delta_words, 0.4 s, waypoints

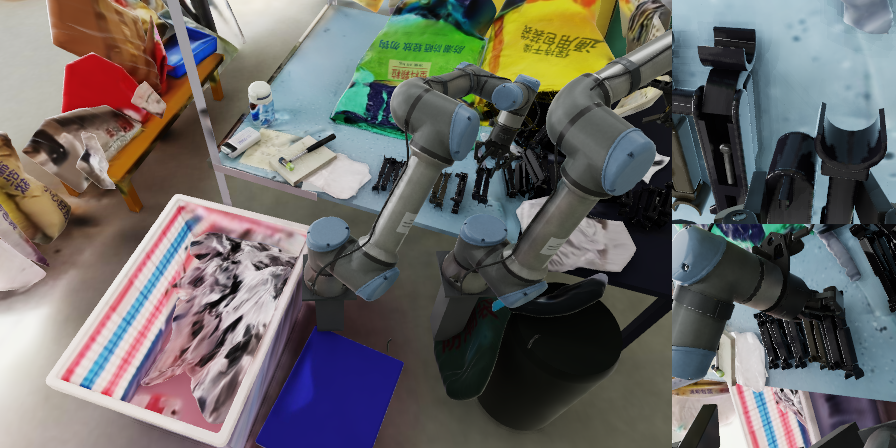R 774 755 980, -65 66 37, 52 74 -42, 88. L 496 1118 1096, -27 90 -35, 94 17 -30, 44. Camera 1968, 0 79 62, 100 0 0

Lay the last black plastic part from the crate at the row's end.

R right 0 L right 2 down 23 tipaway 1 close 40
